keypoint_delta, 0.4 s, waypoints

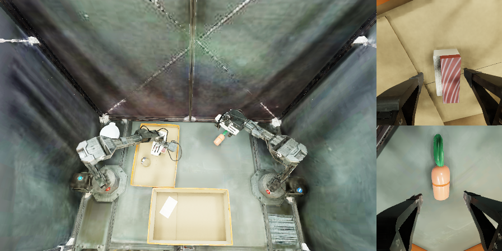R 223 1034 467, 0 100 -1, 73 0 -68, 61. L -170 1111 390, 2 100 1, -32 1 -95, 61. Camera 1136, 0 90 45, 100 -1 0

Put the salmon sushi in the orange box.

R500500500497500503503500497 L497508500509499531487501466
